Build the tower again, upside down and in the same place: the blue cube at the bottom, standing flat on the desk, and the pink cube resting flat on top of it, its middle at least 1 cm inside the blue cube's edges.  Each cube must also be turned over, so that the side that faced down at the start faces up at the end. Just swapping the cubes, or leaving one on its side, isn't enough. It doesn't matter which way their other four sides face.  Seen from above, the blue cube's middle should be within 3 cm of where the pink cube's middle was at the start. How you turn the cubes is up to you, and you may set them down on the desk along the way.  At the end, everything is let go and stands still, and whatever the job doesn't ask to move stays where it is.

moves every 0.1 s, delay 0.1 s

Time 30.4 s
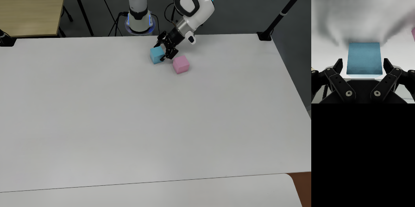C564 R507683407434571474537500407089e490554488

R502499499
R502498499
R501498499
R500498499
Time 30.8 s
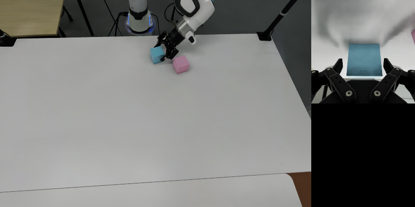C564 R508684407434571474537500407089e490554487

hold
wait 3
R500499501501500501460
R500499500501500501460
R500499501501500501460
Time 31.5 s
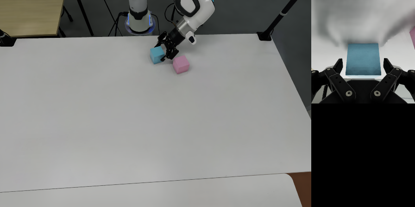C564 R508683406435571474537500407081e490554487

R499499501501500501460
R499499501501500501460
R499499501501500501460
R500495502501500500460
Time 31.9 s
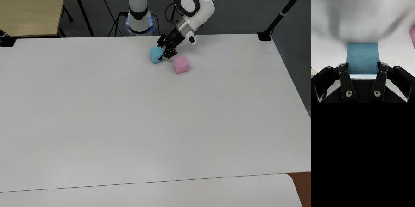C564 R508683406434571474537500407054e490554487

R501491502501500499460
R508483507505499490490
R514475513510498481490
R520472518515496471490
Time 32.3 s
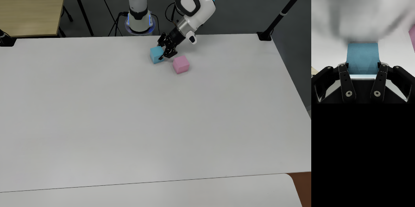C564 R509682407436573476538503407054e489554489

R522472520516495465490
R522478523516494462490
R522484526516494461490
R524490527517494460490
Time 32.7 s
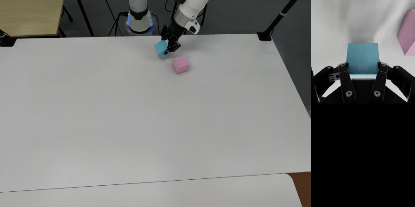C564 R516675411463592491542508410054e482552500

R526494527517495460490
R528497525517495460490
R529499523517495460490
R529501522517495461490
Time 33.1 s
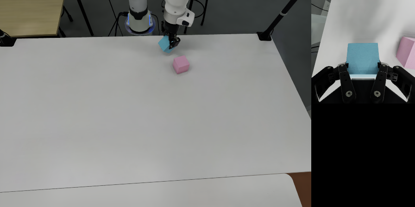C564 R524674419500599511550509414054e474552505

R528502522517496461490
R527505522518496463490
R527509520518496464490
R523515515515497470490
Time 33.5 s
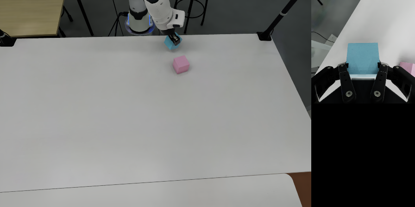C564 R531674426537588531557505418054e471552501

R519520509512498476490
R513520502508499485490
R508518498504499492490
R505513495502500496490
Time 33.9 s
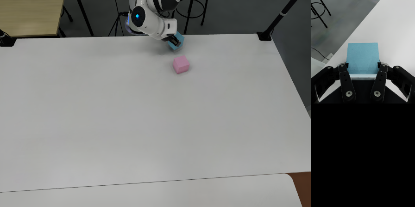C564 R536679431554573542560501420054e476553492

R504508495
R503504496
R503503496
R502502497
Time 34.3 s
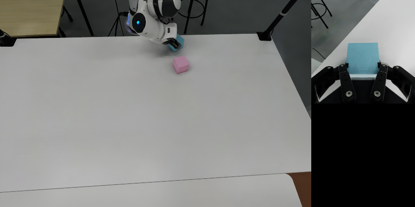C564 R537682430555572544561501421054e479553487

R502501497
R501501497
R501501497
R501501497
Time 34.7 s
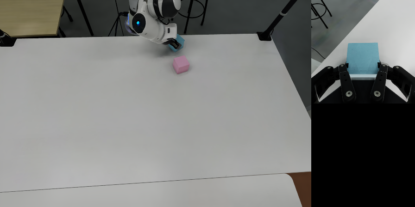C564 R537682430555571544561501421054e479553487

R501501497
R501501498
hold
hold
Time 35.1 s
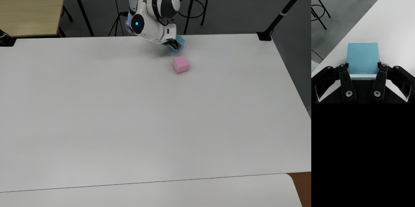C564 R537682430557570543560500420054e479553487

hold
hold
R499500500500500500535
R499500500500500500535
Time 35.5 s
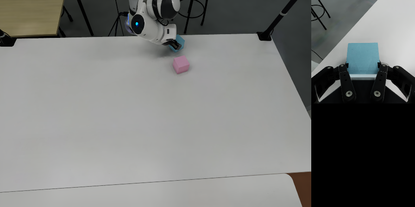C564 R537682429557570543560500420054e480554487

R499500500500500500535
R500499500500500500528
R496495498500500500516
R493490495
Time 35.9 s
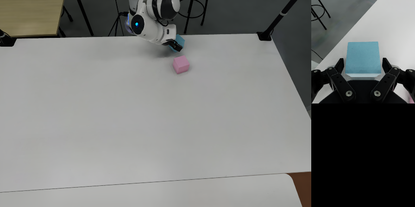C564 R537683429557570543560501420087e480554486

R479474485
R466459475
R465458453500506501500
R471462435500513502500
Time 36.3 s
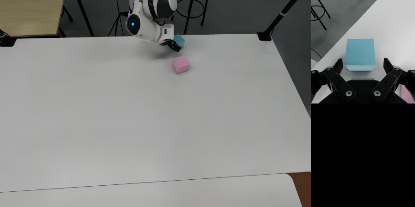C564 R533677424558570542560499420089e479554486

R484476424500517503500
R495491419502519503500
R504502427503516502500
R507510435504512502500
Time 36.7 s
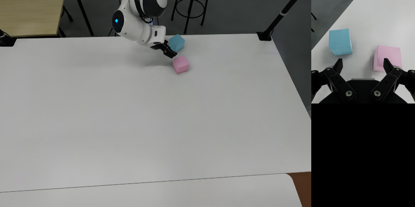C564 R528668402565570530545496411089e479555482

R505511454504507502500
R503507469504504502500
R501502483503502501500
R500497491502502501500
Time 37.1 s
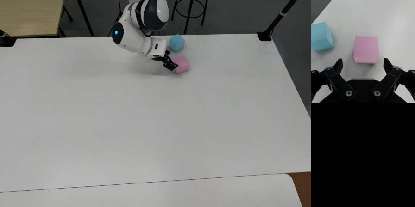C564 R530672389565571527539498408089e485559472

R499495496
R499494499502502500500
R499495500502502500500
R499495500502502500500
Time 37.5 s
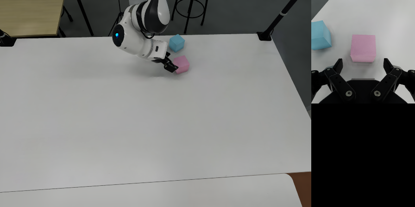C564 R530672387565571527539499408089e486559471

R500495500
R500496501
R501497501
R500498502
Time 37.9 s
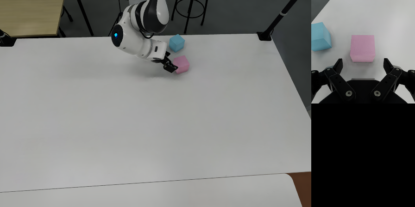C564 R530671387565571527538500407089e486559471

R500498502
R499498502
R499499502
R499499502
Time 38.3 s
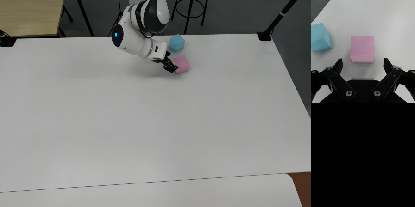C564 R530671387566571527538500407089e486559471

R499500502
R499501502
R499501503
R499502503
R499501502
R499501502
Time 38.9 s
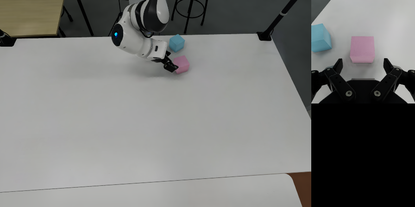C564 R530670387566571527538500407089e486559471

hold
hold
hold
hold
